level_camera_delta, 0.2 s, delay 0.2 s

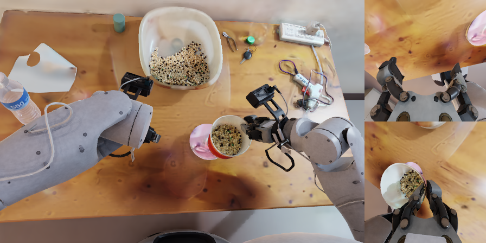R 283 729 271, -48 79 38, 80 22 55, 5. L -23 697 231, 7 97 24, 96 0 -27, 120. Camera 855, 13 93 35, 99 -14 0

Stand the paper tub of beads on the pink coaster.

R457511506500499501497 L500500500500500500501
